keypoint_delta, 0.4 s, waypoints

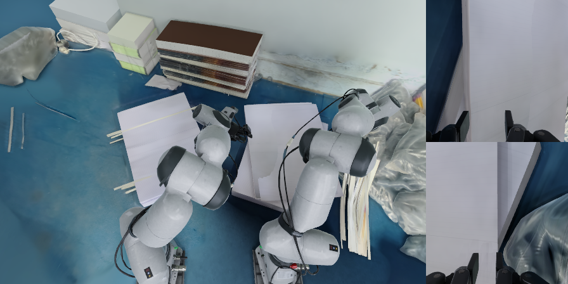R 617 1127 607, -36 93 -3, 93 36 2, 24. L 172 1110 623, 71 71 2, 71 -71 3, 45. Camera 1237, 0 88 47, 100 1 0

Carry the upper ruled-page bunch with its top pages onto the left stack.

R494520502508504505500500505 L506532506500500500499500502
